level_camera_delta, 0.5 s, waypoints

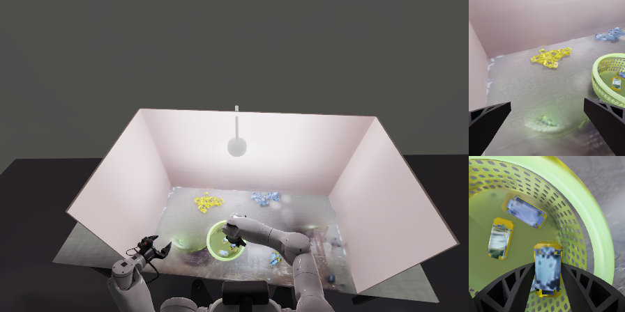R -33 1246 455, 0 100 1, 82 0 -57, 27. L -395 1093 421, 32 56 76, 92 3 -40, 90. Camera 1322, -2 73 68, 100 2 0

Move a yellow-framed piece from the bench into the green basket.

R501549497499500499486
